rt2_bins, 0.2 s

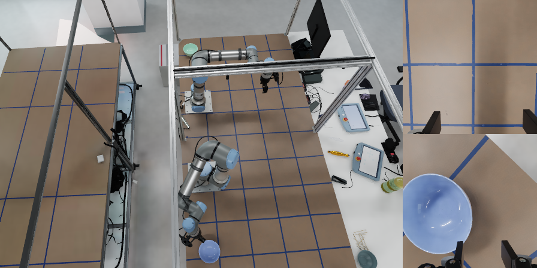R -61 -841 148, 18 -18 -97, -69 68 -26, 44. L 521 230 347, 5 2 -100, 2 -100 -1, 88. Camera -41 -992 2051, 2 45 -89, 100 -7 -1

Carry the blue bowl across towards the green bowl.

0 128 128 128 127 128 128 127 128 128 128 128 128 128 0
